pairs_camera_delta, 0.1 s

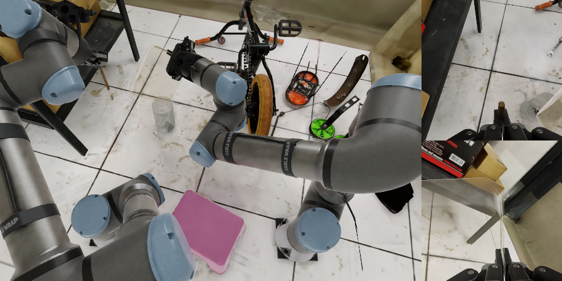R -129 -282 827, -60 -51 62, 43 -86 -29, 5. L -337 -227 758, 2 -2 100, 100 6 -2, 5. Camera 978, 2 -47 -88

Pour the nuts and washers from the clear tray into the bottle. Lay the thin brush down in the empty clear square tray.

R: position x=+5 y=-2 z=-2 rotation rx=-11.5 ry=+7.7 rz=-8.9 grip=-4 | L: position x=+0 y=+0 z=+0 grip=-5
